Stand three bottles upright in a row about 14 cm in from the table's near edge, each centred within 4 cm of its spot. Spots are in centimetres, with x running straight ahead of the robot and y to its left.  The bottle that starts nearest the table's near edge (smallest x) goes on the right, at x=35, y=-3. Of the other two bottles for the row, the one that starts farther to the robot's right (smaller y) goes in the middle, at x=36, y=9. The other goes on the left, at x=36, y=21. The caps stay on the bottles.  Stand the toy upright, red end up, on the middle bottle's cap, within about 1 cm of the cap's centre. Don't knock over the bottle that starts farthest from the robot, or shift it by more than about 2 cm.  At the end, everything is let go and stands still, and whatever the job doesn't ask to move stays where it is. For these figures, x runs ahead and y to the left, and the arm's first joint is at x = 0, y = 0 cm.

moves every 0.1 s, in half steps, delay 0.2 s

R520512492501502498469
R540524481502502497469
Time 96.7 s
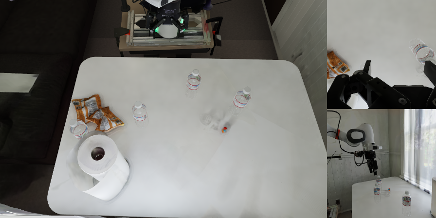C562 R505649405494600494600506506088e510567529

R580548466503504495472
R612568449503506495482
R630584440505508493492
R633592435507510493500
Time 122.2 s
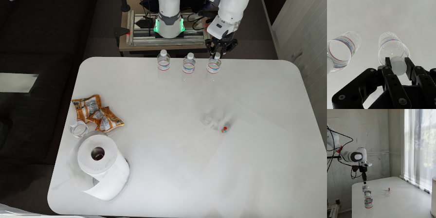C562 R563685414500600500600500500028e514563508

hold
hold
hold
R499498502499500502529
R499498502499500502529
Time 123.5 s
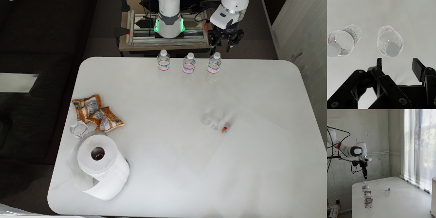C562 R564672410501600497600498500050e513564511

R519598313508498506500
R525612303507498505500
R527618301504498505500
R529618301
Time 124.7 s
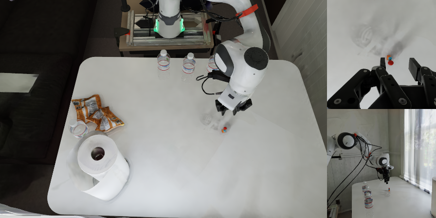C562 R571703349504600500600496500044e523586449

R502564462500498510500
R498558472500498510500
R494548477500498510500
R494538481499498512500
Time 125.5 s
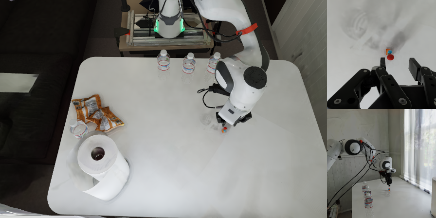C562 R573712342504600500600496500044e525595441

R493526493500500510500
R496520495500502507500
R500510497
hold
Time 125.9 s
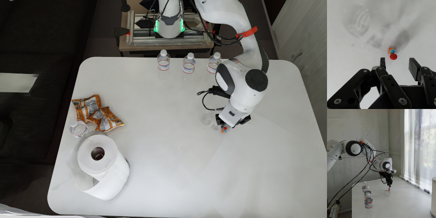C562 R572715341501600500600499501044e527597440

R499494502
R496492502
R498494503
R497496505
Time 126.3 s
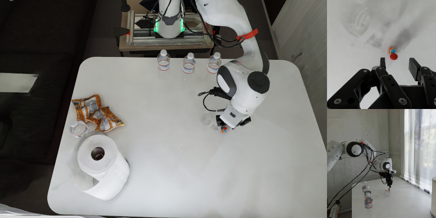C562 R572716340500600500600500500044e528598439

R498496506
R498496506
R498496506
R498498506
R498498506
R498498506
R498500506
R498500506
R499500504
hold
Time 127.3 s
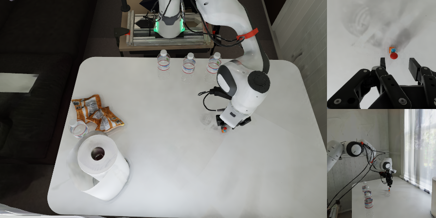C562 R572715341499600500600501500044e527598439

hold
hold
hold
hold
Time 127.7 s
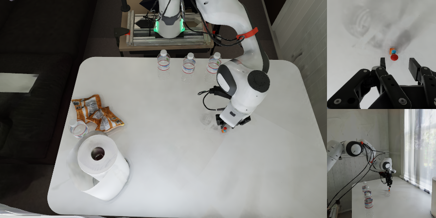C562 R572715341499600500600501500044e527597439

R500518500
R500534503
R500544503
R502550497
R504540491497500498496
R505530486
R504520483497500498492
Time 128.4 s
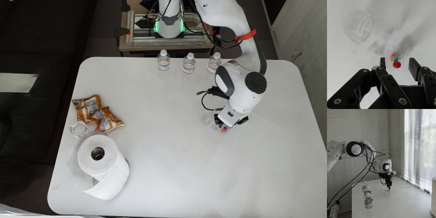C562 R571719344499600502600501500044e527598439

R504514483497500498495
R505514482497500498492
R506514485498500499495
R506512487498500499492
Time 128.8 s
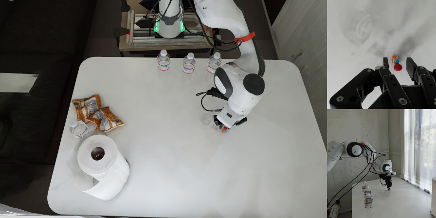C562 R571721343500600501600500500035e527599438

R505508489497500500495
R504504491499500502471
R502500494499500502474
R502498494499500502477
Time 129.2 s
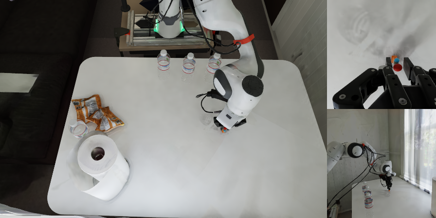C562 R571723343500600501600500500025e527600438

R501498496499500502487
R497474505500500500490
R492448514502500501490
R474412550502500501490
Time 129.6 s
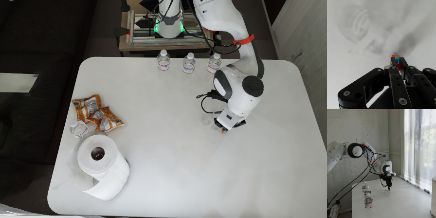C562 R571723342500600500600500500011e527600438

R456380587
R435364628
R421360662506500502490
R415366685508500499490
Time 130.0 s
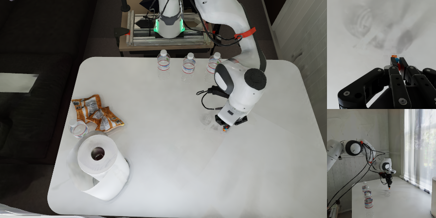C562 R570714343500600497600500500011e526594442

R414374696508498499490
R412382699507496497490
R413386698507496497490
R413388698505496496490
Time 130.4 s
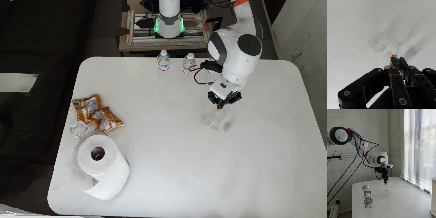C562 R560695359498600498600502498011e520577461

R415390695505496496490
R415396692504496498490
R417402688
R424422671
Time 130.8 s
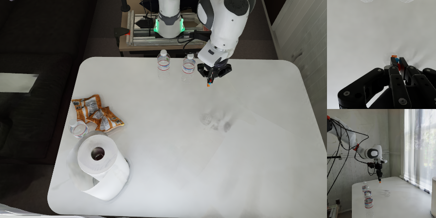C562 R549678381498600499600502499011e515566486

R432442657502496494490
R445476635502496494490
R456502616502496494490
R470524591502496494490
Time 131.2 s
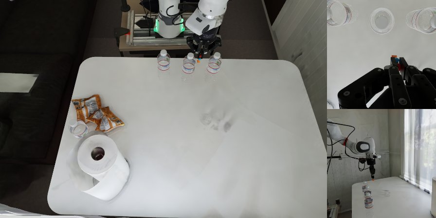C562 R538665400497600499600503498011e512563511

R480536571502496494490
R489538551503496492490
R495538535502496494490
R500528524500496493490
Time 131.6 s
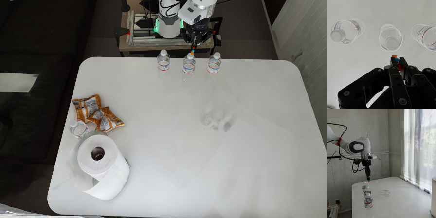C562 R533667411497600500600503498011e510565523

R502520518500496493490
R504512515500496493490
R502508514499496492490
R502508514499496492490
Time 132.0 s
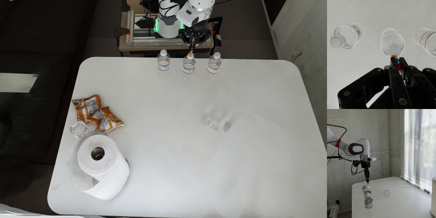C562 R532670413497600501600503498011e510565524

R502508514500496493490
R501506513499496494490
R498504510
R497500505
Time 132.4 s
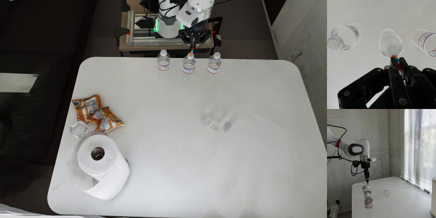C562 R533671413499600501600501499011e510566524

R498498503
hold
hold
hold
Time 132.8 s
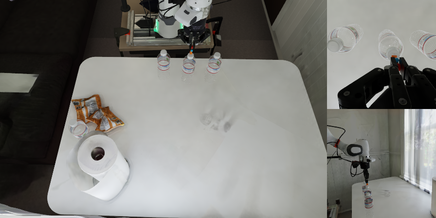C562 R533671415501600500600499500011e510566526

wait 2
R501506498
R502512501
R500516500
R501520498
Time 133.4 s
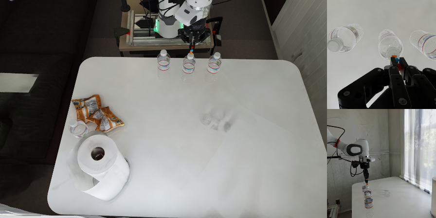C562 R533671415500600500600500501011e510566527

R501518498
R502516497
R502514497
R502512497
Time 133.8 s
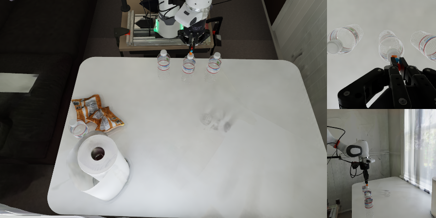C562 R533673415500600500600500501011e510566526

R501510496
R501508496
R501506496
R502504497
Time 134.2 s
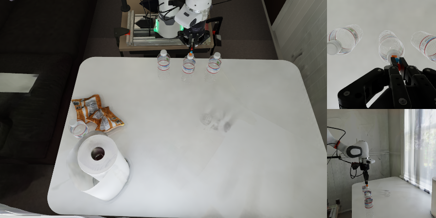C562 R533674415500600500600500501011e510566526

R502504497
R502504497
R502504497
R502504497
R502504497502500501534
R502504497502500501534
R502504497502500501532
R500500497500502500523
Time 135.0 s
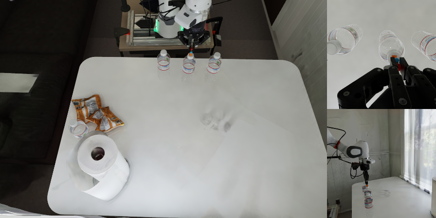C562 R533674415500600500600500501016e510566525

R500474497500502500514
R498452499497502500505
R499428502
R496412509
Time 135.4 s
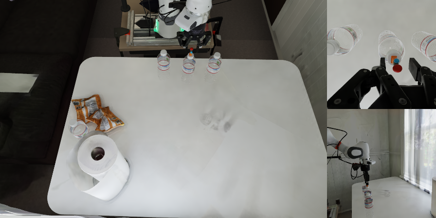C562 R533675414500600500600500501044e510565524

R495410514
R493416517
R492442519
R492464519
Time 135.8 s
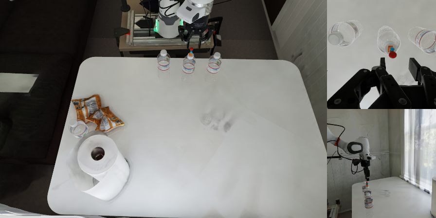C562 R534665412500600498600500501044e510566527

R492482519
R490488518
R490490518
R491490516
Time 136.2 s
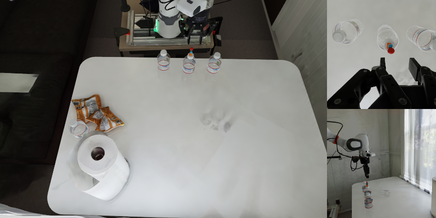C562 R534661412500600498600500501044e510567529

R492488514
R494490508
R497492505
R498498503
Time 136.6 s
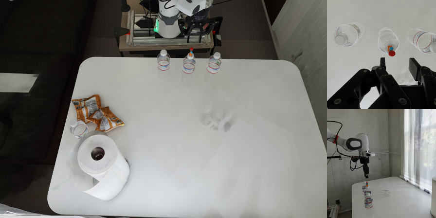C562 R533660414500600500600500501044e510567530

hold
hold
hold
hold
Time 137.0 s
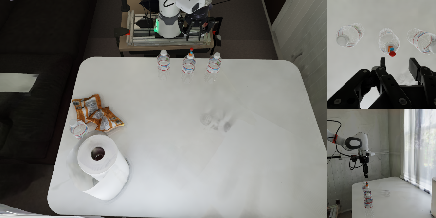C562 R533659415500600499600500500044e510568531

hold
hold
hold
hold
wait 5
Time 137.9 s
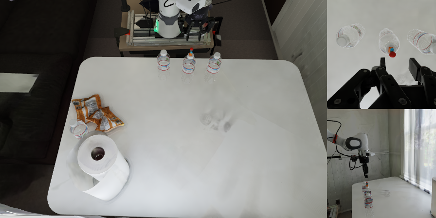C562 R533659415500600500600500500044e509568531

hold
hold
hold
hold
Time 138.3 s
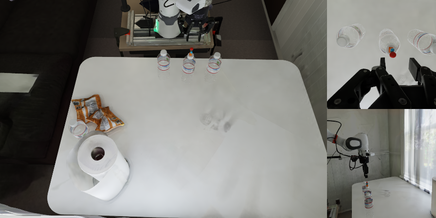C562 R533660415500600500600500500044e509567530

hold
hold
hold
hold
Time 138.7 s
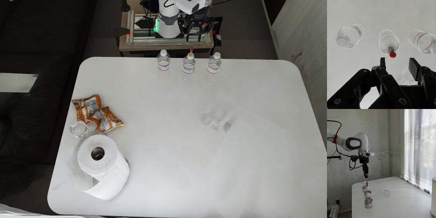C562 R533660415500600500600500500044e509567530

hold
hold
hold
hold
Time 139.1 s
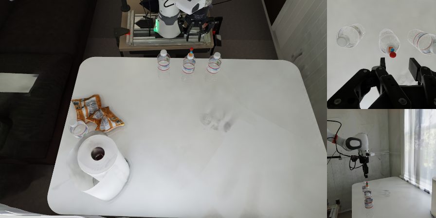C562 R533659415500600500600500500044e509567530

done
